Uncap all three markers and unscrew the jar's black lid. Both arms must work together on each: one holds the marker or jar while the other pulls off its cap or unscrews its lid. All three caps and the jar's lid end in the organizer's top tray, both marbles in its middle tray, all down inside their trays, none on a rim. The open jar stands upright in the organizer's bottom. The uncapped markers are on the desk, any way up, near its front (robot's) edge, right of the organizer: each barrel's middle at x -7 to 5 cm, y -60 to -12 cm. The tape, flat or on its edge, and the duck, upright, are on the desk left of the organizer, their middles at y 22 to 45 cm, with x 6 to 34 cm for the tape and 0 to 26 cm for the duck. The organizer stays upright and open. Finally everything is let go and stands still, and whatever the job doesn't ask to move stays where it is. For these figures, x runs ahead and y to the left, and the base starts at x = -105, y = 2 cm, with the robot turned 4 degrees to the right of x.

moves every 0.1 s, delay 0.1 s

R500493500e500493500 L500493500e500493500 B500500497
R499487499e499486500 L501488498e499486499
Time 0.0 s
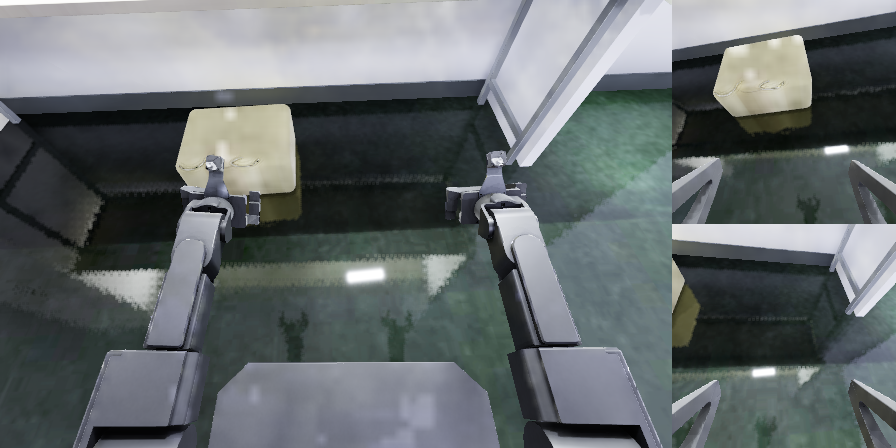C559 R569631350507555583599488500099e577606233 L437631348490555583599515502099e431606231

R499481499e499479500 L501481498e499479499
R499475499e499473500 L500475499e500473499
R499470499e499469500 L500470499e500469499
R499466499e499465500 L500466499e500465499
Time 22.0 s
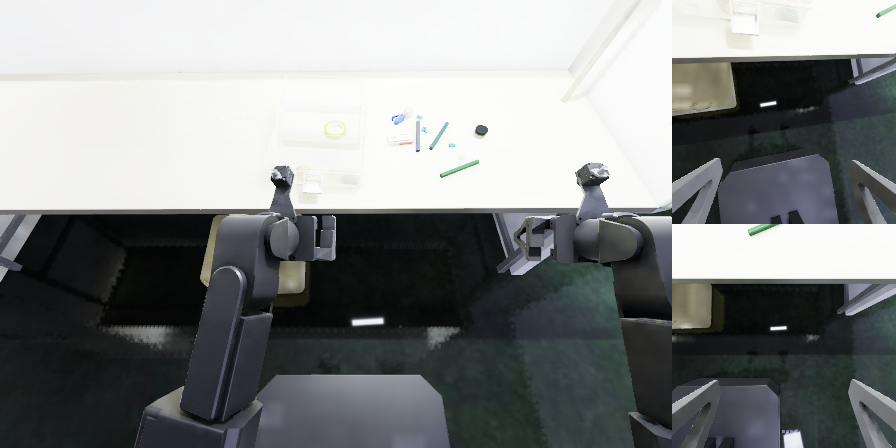C559 R593613313500586551600500500099e603596214 L490615316528584547596477485099e454606224

B521498501
B521498501
B521498502
B521498502
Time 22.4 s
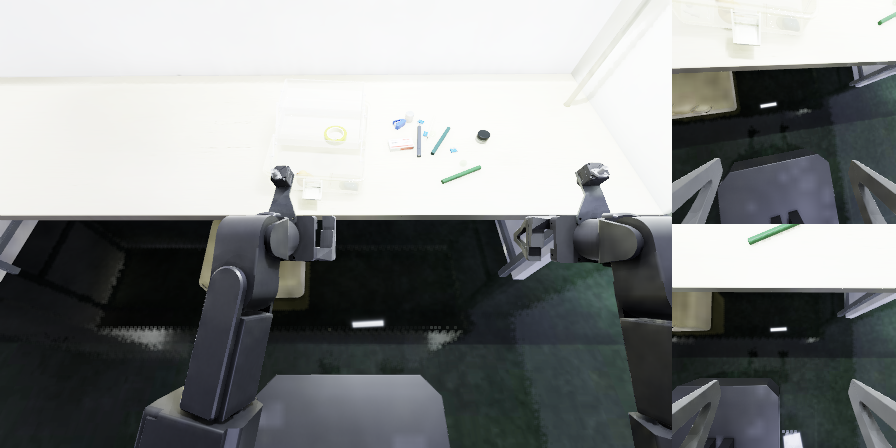C559 R591615313500586551600500500099e601598214 L487618315528584548596477485099e452609223

B520498502
B520497502
B520497502
B520497502
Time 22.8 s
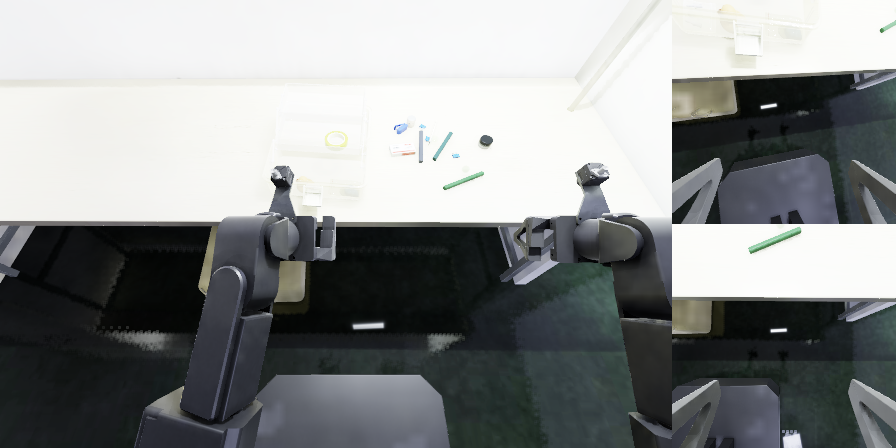C559 R588613313500586551600500500099e597596214 L484616315528584547596477485099e449607224

B521497502
B521498502
B521498501
B521498501
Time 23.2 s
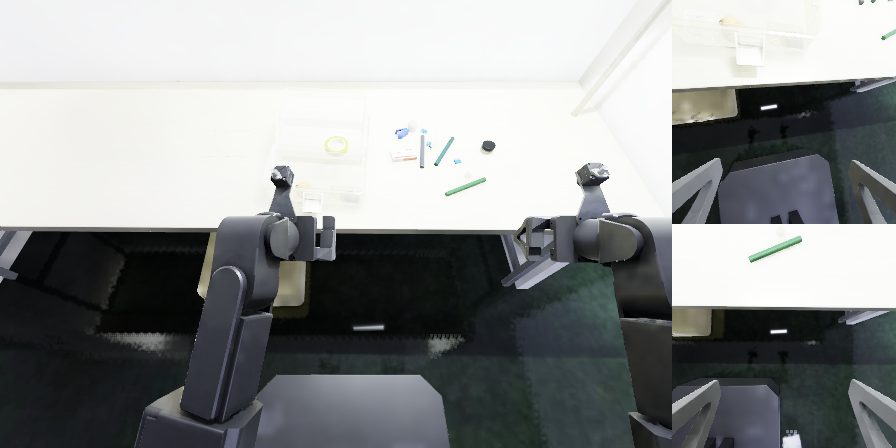C559 R594614314500586551600500500099e604597215 L490616316528584547596477485099e455608224

B521498502
B520498502
B520498502
B520498502
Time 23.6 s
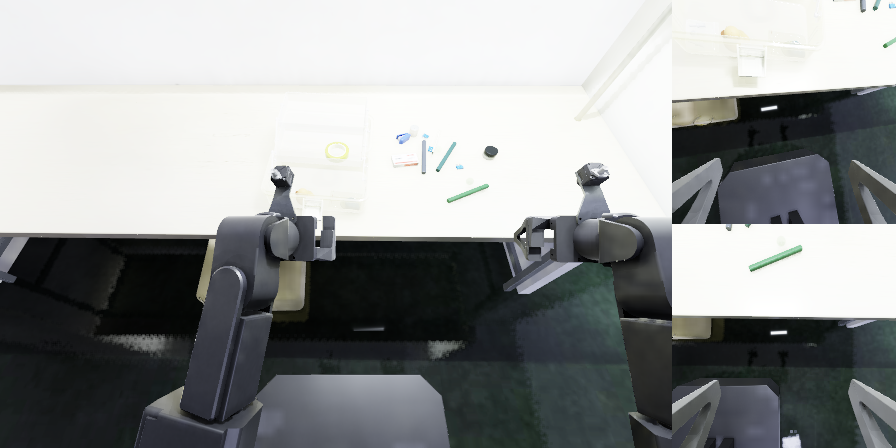C560 R589617312501586551600500499099e599600213 L486620315528584547596477485099e450611223

B520498502
B521498502
B521497502
B521497502
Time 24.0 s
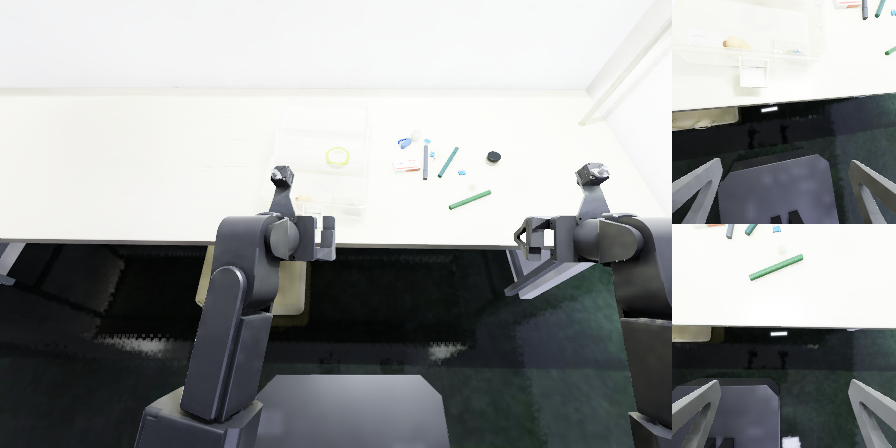C559 R589617312500586551600500500099e599600213 L486620315528584547596477485099e450611223

B521497502
B520498501
B520498501
B520498502
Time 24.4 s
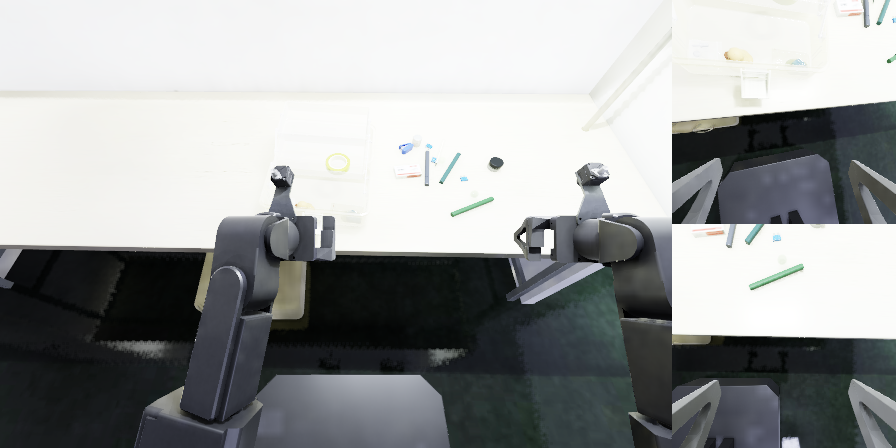C559 R592613311501586551600500499099e602596211 L489616314528584547596477484099e453607222

B520498502
B521498502
B521498502
B521498502
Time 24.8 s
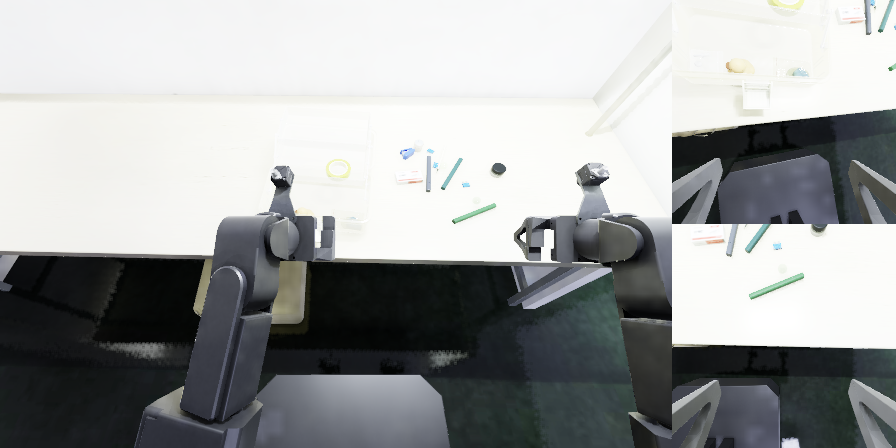C559 R590619312501586551600500499099e600602213 L487622315528584547596477484099e451613224

B521498502
B521498502
B520498502
B520498501
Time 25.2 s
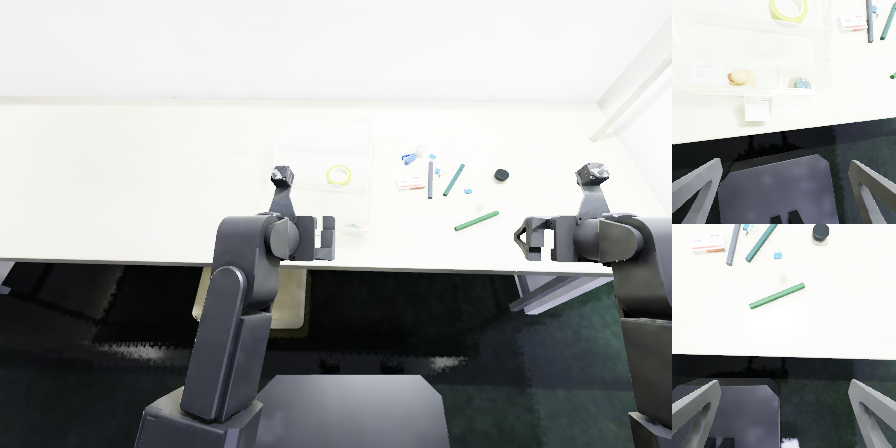C558 R587617313501586551600500499099e596600214 L483619316528584547596477485099e447610224

B520498501
B520498502
B521498502
B521498502
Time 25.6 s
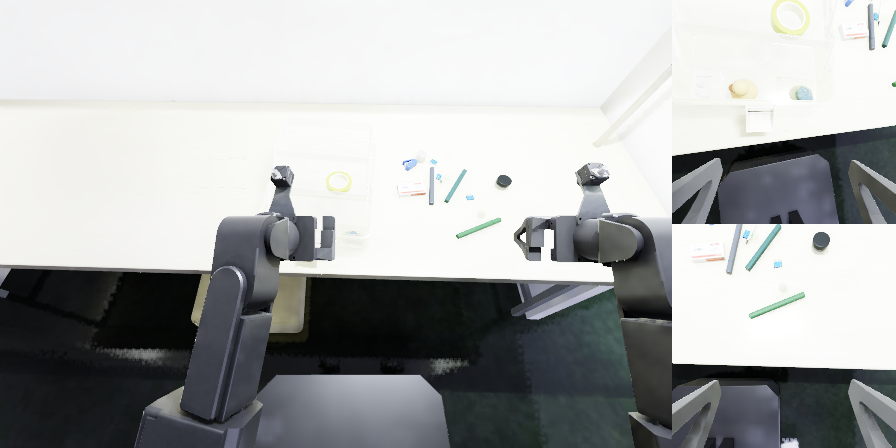C559 R590616314501586551600500499099e599599214 L486619316528584547596477485099e450610225

B521498502
B521498502
B520498502
B520498502
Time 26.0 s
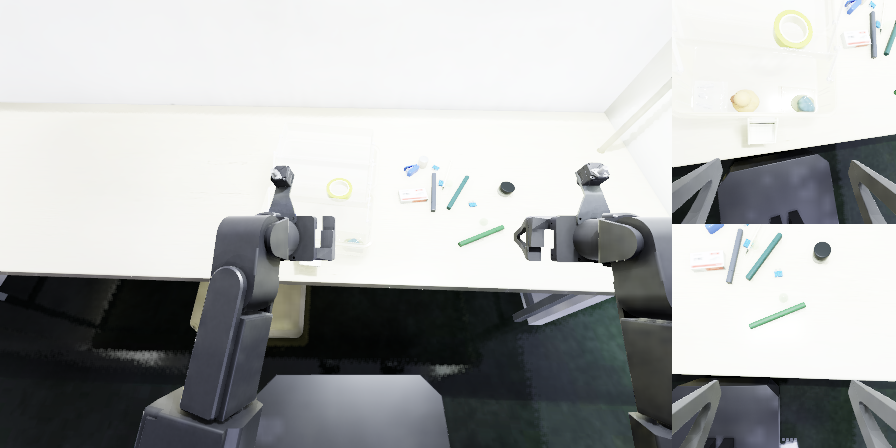C560 R588615313500586551600500500099e598598214 L485618316528584547596477485099e449609224

B520498502
B520498501
B521498501
B521498502
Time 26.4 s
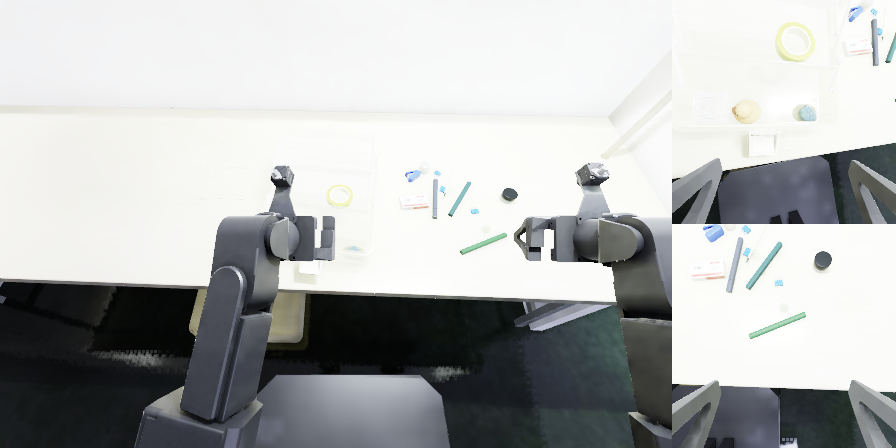C559 R586615313500586551600500501099e597598214 L483617314527584548596477486099e448609222

B521498502
B521498502
B521498502
B520498502
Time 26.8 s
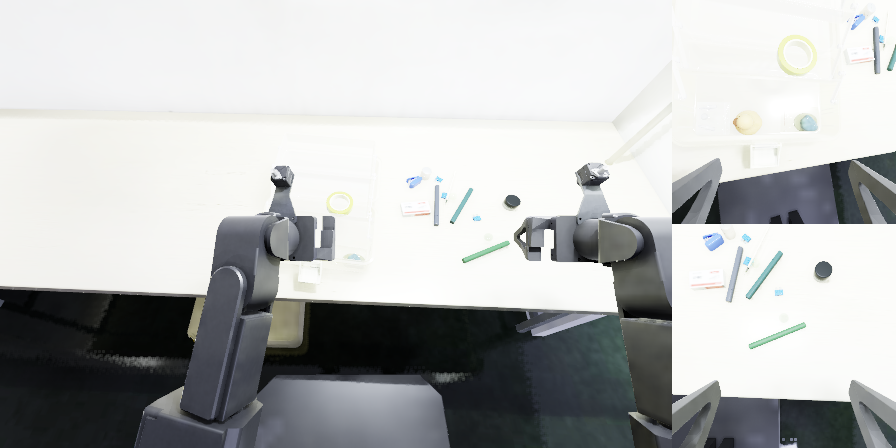C559 R592618314501586551600500500099e601602214 L488621316528584547596477485099e452612224

B520499502
B520499502
B520499502
B521499502
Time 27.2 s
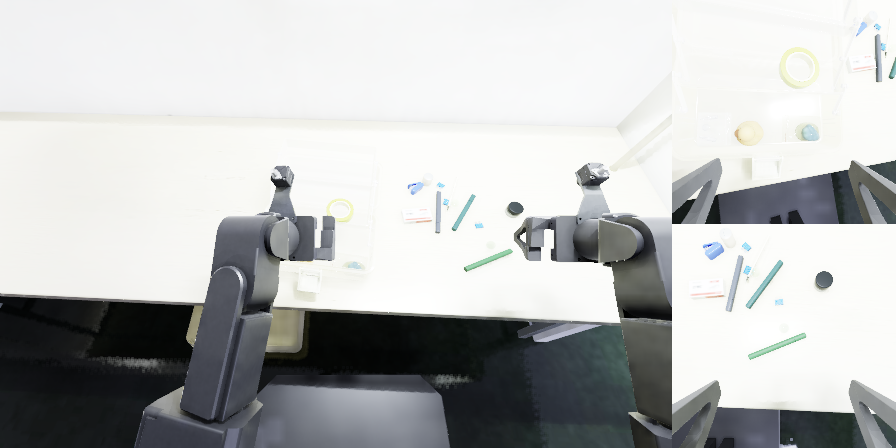C558 R588615314501586551600500499099e597598215 L485617317528584547596477484099e448609226

B521499501
B521499502
B521499502
B521499502
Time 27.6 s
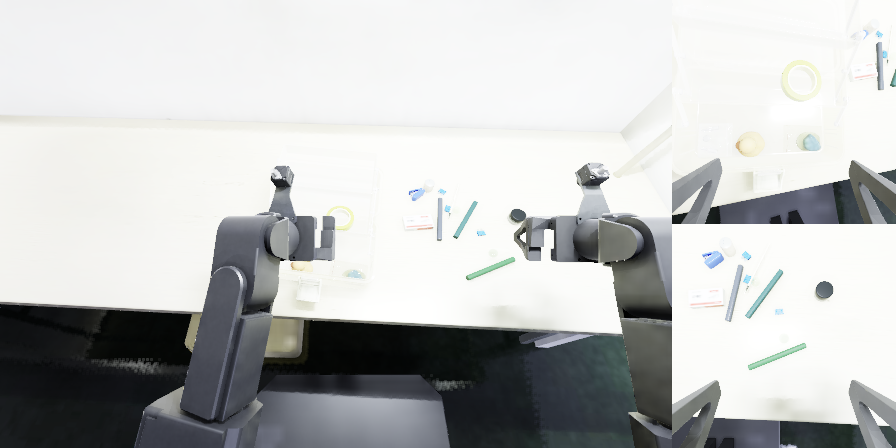C559 R588616315500586551600500500099e599599215 L485619317527584548596477485099e450610224

B521499502
B521499502
B520499501
B520499501
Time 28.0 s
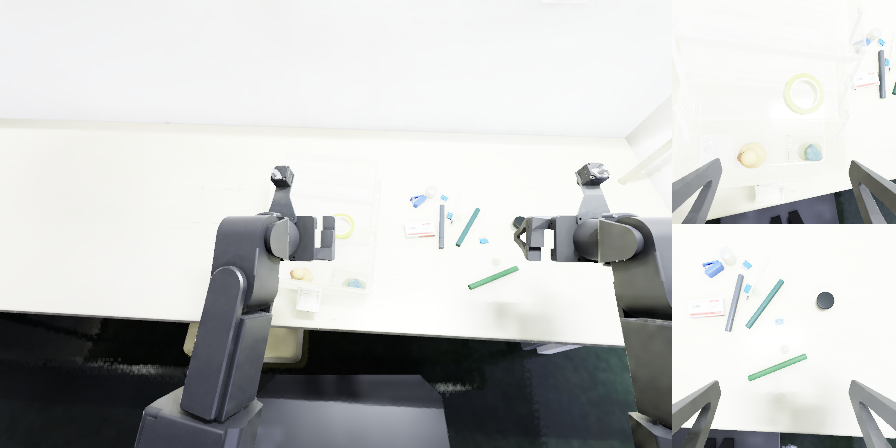C558 R591614315500586551600500500099e601597215 L488617317528584547596477485099e452608225

B520499502
B520499502
B521499502
B521499502
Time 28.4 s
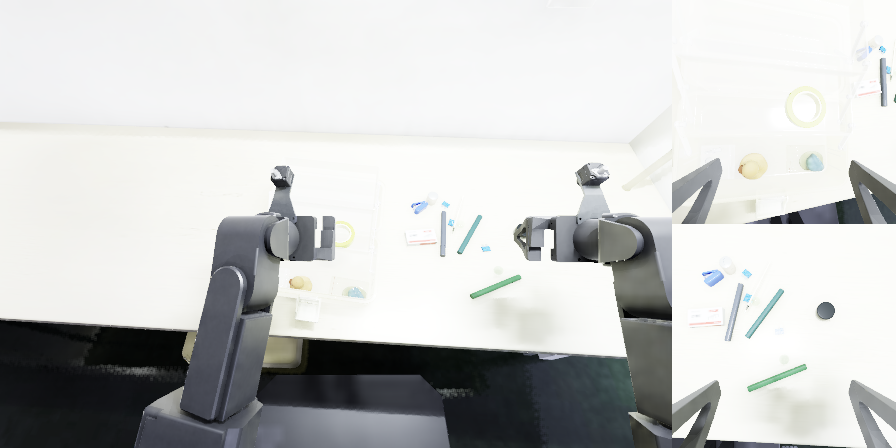C559 R587613311501586551600500499099e597596211 L484616314528584547596477484099e448607222

B521499502
B521499502
B516499501
B511500501
